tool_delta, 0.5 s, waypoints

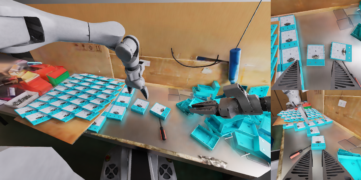R 311 417 411, -65 58 48, 60 0 80, 31. L 22 431 539, 15 94 31, 89 0 -45, 106. Base. Camera 578, 0 59 81, 100 0 0

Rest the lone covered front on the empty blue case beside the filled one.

done
